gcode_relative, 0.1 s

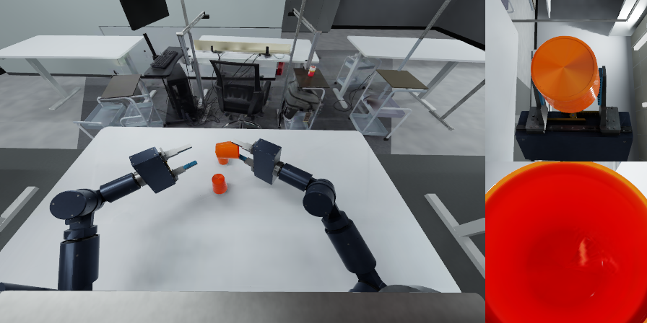R 555 20 237, 58 81 -7, 2 -10 -100, 67. L 526 180 233, 57 -82 -1, 0 -1 100, 82. Base. Head 0 52. Camera 153 0 675, 62 0 -79, 0 -100 1

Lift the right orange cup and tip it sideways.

T1 G91 G1 X0.6 Y3.3 Z4.7 A2.1 B-0.3 C-0.3 S25.4
T2 G91 G1 X0.0 Y0.0 Z0.0 A0.0 B0.0 C0.0 S81.3
